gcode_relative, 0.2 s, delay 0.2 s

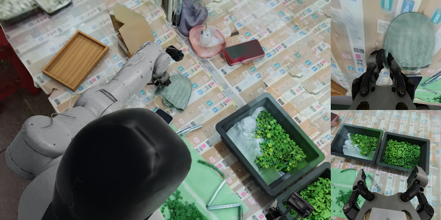R 454 -259 239, 81 8 -58, 12 -99 3, 121. L 524 422 15, 18 3 -98, 13 -99 -1, 9. Camera 13 -204 1451, 28 33 -90, 77 -64 0

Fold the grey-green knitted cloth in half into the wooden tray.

T2 G91 G1 X-0.7 Y-0.4 Z11.5 A0.4 B-0.8 C0.0 S0.0
